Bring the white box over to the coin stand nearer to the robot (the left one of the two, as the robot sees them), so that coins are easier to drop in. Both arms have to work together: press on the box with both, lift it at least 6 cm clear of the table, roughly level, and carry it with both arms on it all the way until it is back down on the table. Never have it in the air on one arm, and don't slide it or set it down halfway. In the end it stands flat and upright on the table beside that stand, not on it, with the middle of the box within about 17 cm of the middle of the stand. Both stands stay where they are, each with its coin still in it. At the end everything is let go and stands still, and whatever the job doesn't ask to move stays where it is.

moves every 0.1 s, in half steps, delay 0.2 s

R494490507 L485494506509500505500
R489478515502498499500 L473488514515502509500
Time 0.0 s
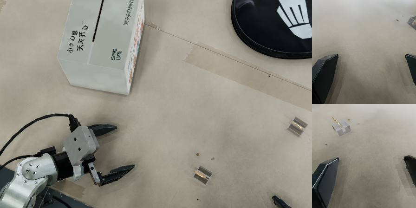C573 R540727269458532585591512541082e540699191 L483726298588534534542483411082e426704240

R479464528504496498493 L452476525527502517500
R473456538504494500493 L442470531535502520500
R464458544504494500486 L434468535540502522500
R460464548503494501489 L435466536540502522500
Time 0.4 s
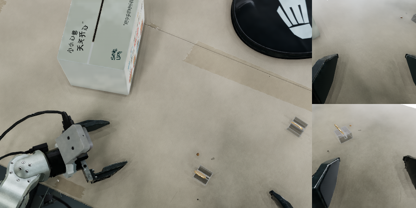C573 R538723272457532584590511542078e541700193 L478724300586536536541493409082e424703240

R455470552503494501484 L436468538541502524500
R453476553503494501489 L439468539541502524500
R450480556503494501484 L441470540541502524500
R449484559503494501489 L441472540541502524500
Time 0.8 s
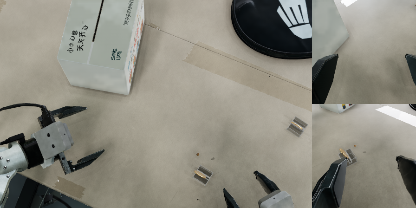C573 R532717281454530584589509545059e544702199 L468719305582538543538519410082e420699241

R446490562502494499484 L444474541541502524500
R446496562501494497489 L446476542541502524500
R465502541499496498494 L462482529527502517500
R465504541499496498489 L467484529527502517500
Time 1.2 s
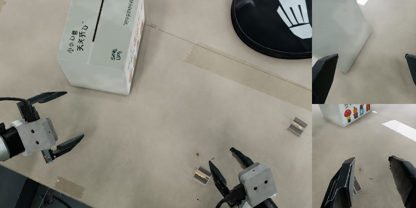C573 R523713292451526583587508549040e545705210 L459715312578538550532544416082e419698243

R461500551501496497489 L465482535529502518500
R465498545502496499494 L470486530526500515500
R465504545499496498489 L468488533526500515500
R457500553501496497490 L468486538529500518500
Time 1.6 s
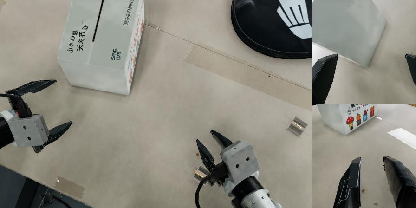C573 R517713300449526582586507551027e543707219 L455713316575538554525559424082e419698246

R462496549503496497494 L473486533526500515500
R463502546501496497491 L474488535527500517500
R458500555503496497491 L476488541529500518500
R460494550504496498500 L478490535526498515500
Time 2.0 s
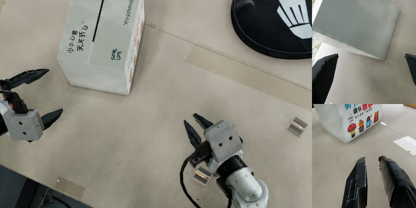C573 R511713308448526581585507553015e541707228 L451712321573536558518572433082e419698250

R461496551503496497493 L479494537526500515500
R459494557506496498494 L481492543529500516500
R460492550506496498500 L483494538524500516500
R466496543505496496500 L487502532520500516500
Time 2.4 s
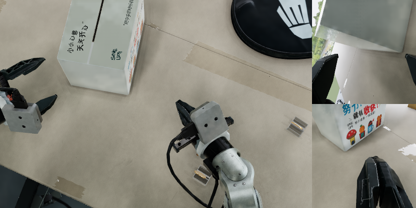C573 R505713317446526580584506554000e538706236 L449711328570532563511583445082e421698256

R467492540505496496500 L492500532519500514500
R465486541506494498500 L493498534521502513500
R472488536506496498500 L492500527517500510500
R480490524506496498500 L493498518510500509500
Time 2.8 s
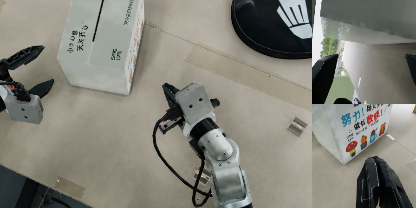C573 R499714324445526580583505555000e534704244 L448711334568529567504590457082e423697262

R480488519506496498500 L496498515509500505500
R482484519506496498500 L496492517511500504500
R478482520506496498500 L497494519511500504500
R479484518506496498500 L494494518509500505500
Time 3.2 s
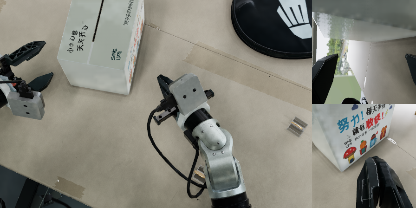C573 R497714328445526580583505556000e532702247 L448712337568528568499593462082e424696265

R479484518506496499500 L496494517509500505500
R481482517506496499500 L496494515509500505500
R483482516506496498500 L497494514509500505500
R488482512506498498500 L496492511505498502500
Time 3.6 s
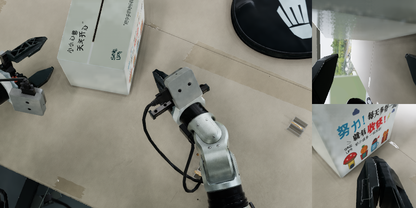C573 R495714330444525579582504556000e531701250 L448712339567527569496594466082e425695268

R488482507 L496490506
R489482505506498499500 L496488506
R489482505506498499500 L496484506
R489482505506496499500 L496484506
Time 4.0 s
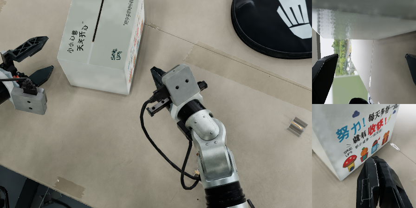C573 R494714332444525579582504556000e530700251 L448713340567528569494594467082e425695269

R491482504 L496486506
R493486503 L498490505
R496492502 L499494503
R496494502 L498498501
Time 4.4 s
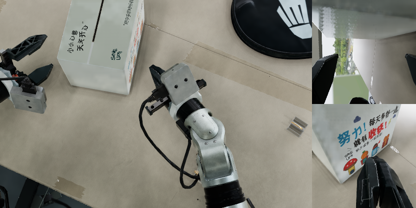C573 R494713332444524579582503557000e530700251 L448712340567526570495595469082e425694269

R496496502
hold
hold
hold
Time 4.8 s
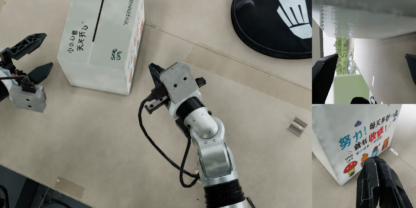C573 R493712332444523579582502557000e529699252 L448711341567526570496595469082e425694269

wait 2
R483498520 L522500515
R467498540500502500500 L545498529501502502500
R462502538 L553502523
R478512525497506499500 L546510506
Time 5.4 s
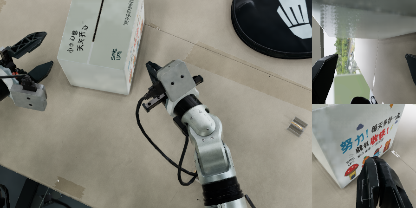C573 R491711334443523579581502559000e528698253 L449710342566525571496595470082e425695270

R483510512497502499500 L535508496498504501500
R480502504 L532500493
R471492497502494504500 L536500487499510498500
R457482490505488507500 L544498481501516497500
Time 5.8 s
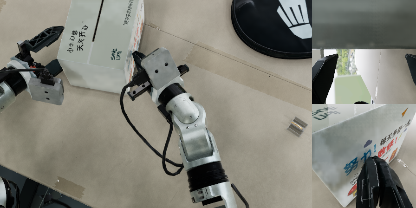C573 R486711339444524579582502557000e523694258 L456711344567526570495595470082e428697271

R444472485507480510500 L558496473502524495500
R430464478509474511500 L571494463503532492500
R430450480512476512500 L568478466508530492500
R430438480514476513500 L564464471509528492500
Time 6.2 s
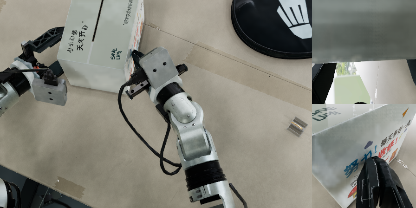C573 R485711339445523580582502557000e522693258 L457711344567526570495595469082e428698270

R430410480513476514500 L558434473512526493500
R430384478513474514500 L553410475513524494500
R427366477510474513500 L547390478514522496500
R428362474510474513500 L543384479514522496500
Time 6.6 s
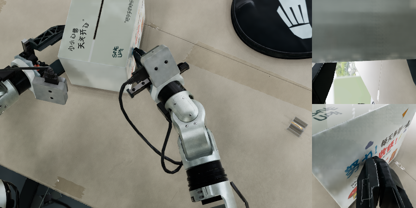C573 R486707339445523580583501556000e523693259 L458707343568526569494595469082e428697270

R427378472508474514500 L543400477512520497500
R430396469508474514500 L544418477510520498500
R430424469508474514500 L544446477510520498500
R429442472510472513500 L544464477512522497500
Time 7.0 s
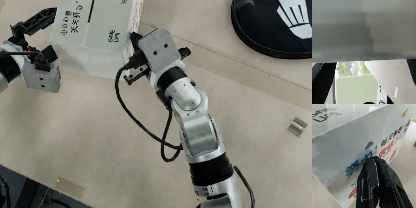C573 R486692340445522580583501556000e524689261 L458692344567525569494595471082e425694271

R429454472510472513500 L543478477512522497500
R429456472509472511500 L543478477512522497500
R429456472509472511500 L543480477512522497500
R429456472509472511500 L543480477510520498500
